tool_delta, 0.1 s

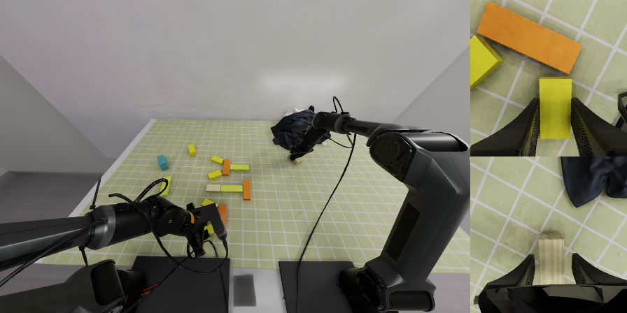R 305 470 446, -8 98 16, 89 -1 46, 45. L -95 486 119, 23 97 9, 40 -1 -92, 28. Camera 504, 1 73 68, 100 -1 0

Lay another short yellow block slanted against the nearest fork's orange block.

R498498501501500500501 L500500500500500500472
